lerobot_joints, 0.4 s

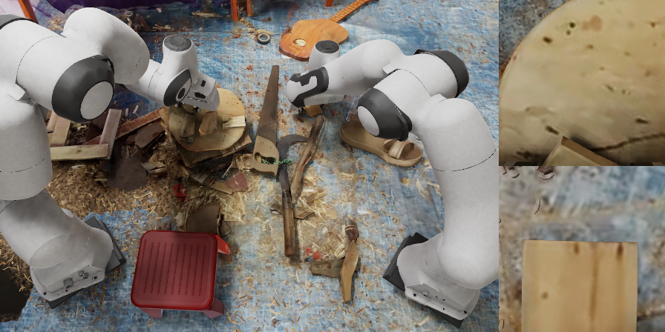R joints -14 51 -15 -101 23 148 33, 564 -184 16, -3 0 -100, 41 -91 -1, 73. L joints 8 23 15 -132 -7 155 35, 463 230 124, 2 4 -100, -24 -97 -4, 48. Camera -234 14 1115, 45 1 -90, 5 -100 1
{"right_j1.pos": -14.4, "right_j2.pos": 51.3, "right_j3.pos": -14.9, "right_j4.pos": -101.1, "right_j5.pos": 23.3, "right_j6.pos": 148.1, "right_j7.pos": 33.0, "right_grip.pos": 94, "left_j1.pos": 8.1, "left_j2.pos": 23.3, "left_j3.pos": 14.7, "left_j4.pos": -132.4, "left_j5.pos": -7.5, "left_j6.pos": 154.7, "left_j7.pos": 35.3, "left_grip.pos": 62}

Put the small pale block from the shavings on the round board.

{"right_j1.pos": -14.5, "right_j2.pos": 53.1, "right_j3.pos": -14.8, "right_j4.pos": -99.3, "right_j5.pos": 23.5, "right_j6.pos": 149.3, "right_j7.pos": 32.8, "right_grip.pos": 96, "left_j1.pos": 8.3, "left_j2.pos": 24.6, "left_j3.pos": 14.5, "left_j4.pos": -131.0, "left_j5.pos": -7.6, "left_j6.pos": 154.6, "left_j7.pos": 35.3, "left_grip.pos": 54}
